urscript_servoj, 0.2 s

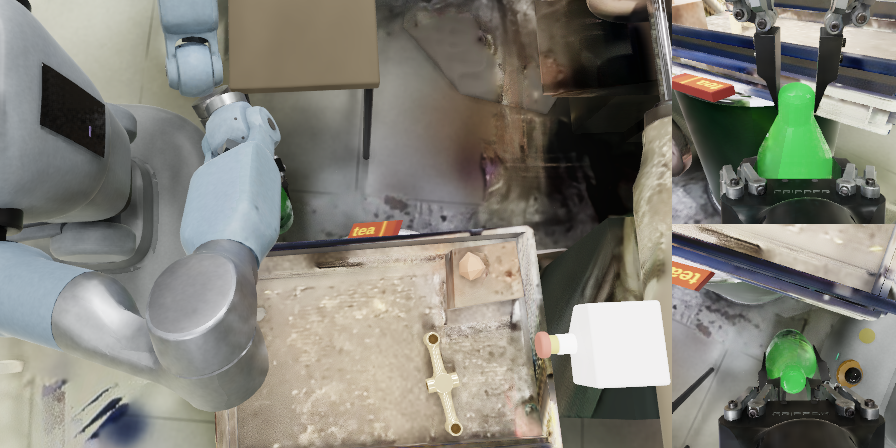R joints -122 -75 79 118 -108 46 22, 303 -23 537, -1 1 -100, -94 -33 0, 27. L joints -7 -41 97 -117 -55 -6 -24, 309 -37 447, 39 -74 -54, -89 -46 0, 74. Camera 421 -296 1656, 1 18 -98, 100 -5 0
servoj([-2.1330, -1.3168, 1.3842, 2.0562, -1.8861, 0.7962, 0.3822]) # right
rq_move(188) # right
servoj([-0.1154, -0.7169, 1.6856, -2.0507, -0.9665, -0.1048, -0.4265]) # left
rq_move(74) # left

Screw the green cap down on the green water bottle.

servoj([-2.0950, -1.3473, 1.3502, 2.0592, -1.4818, 0.8158, 0.0973]) # right
rq_move(199) # right
servoj([-0.1159, -0.7159, 1.6845, -2.0495, -0.9660, -0.1058, -0.4268]) # left
rq_move(174) # left
